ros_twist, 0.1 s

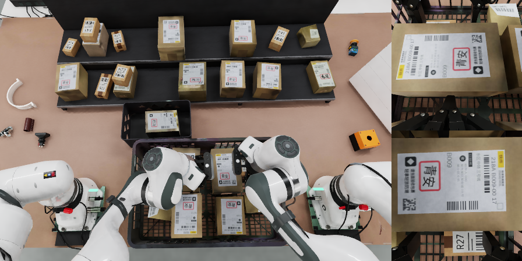R 85 -158 78, -1 17 -99, 100 2 -1, 89. L 72 -12 87, 2 -49 -87, -100 -3 -1, 0. Camera -90 32 1040, 34 0 -94, -1 -100 -1

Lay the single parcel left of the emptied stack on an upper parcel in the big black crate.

right_twist: {linear: {x: 0.016, y: -0.010, z: 0.154}, angular: {x: 0.02, y: -0.03, z: 0.00}}
right_gripper: {position: 0.079}
left_twist: {linear: {x: 0.012, y: 0.005, z: 0.163}, angular: {x: 0.01, y: -0.02, z: -0.03}}
left_gripper: {position: 0.000}
